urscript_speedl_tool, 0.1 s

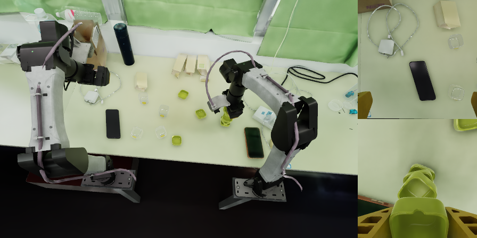R 231 739 443, 2 100 -4, -28 5 96, 43. L -296 546 456, 3 87 49, 100 1 -9, 94. Camera 852, 2 88 48, 100 -2 0

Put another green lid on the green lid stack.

speedl(in_tool([-0.003, -0.003, 0.007, 0.02, 0.01, 0.02]), a=5) # right
rq_move(156) # right
speedl(in_tool([0.000, 0.000, 0.000, 0.00, 0.00, 0.00]), a=5) # left
rq_move(0) # left
